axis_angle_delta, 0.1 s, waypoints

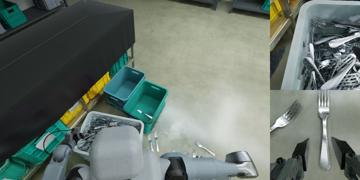R 122 -560 72, 39 -16 -91, -39 -92 -1, 37. L 413 337 361, 77 -20 -61, -26 -97 -1, 101. Camera -107 -56 1471, 62 -4 -79, -10 -99 -3

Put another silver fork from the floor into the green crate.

right position: -0.9 -0.7 -1.1; rotation: -0.19 0.07 -0.98 2.6; gripper: 3.8
